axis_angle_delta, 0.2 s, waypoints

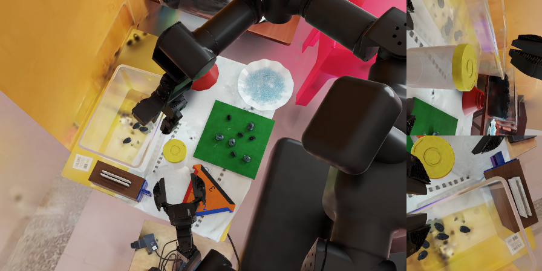R 504 -39 182, 23 24 -94, 89 -44 11, 25. L 420 58 57, 45 -87 -21, -89 -46 0, 82. Camera 252 300 1317, 10 -29 -95, -95 -32 0

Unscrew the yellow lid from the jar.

right position: -3.3 2.0 0.0; rotation: -0.36 0.10 0.93 18.1; gripper: 2.6
left rotation: -0.04 -0.50 -0.86 0.2
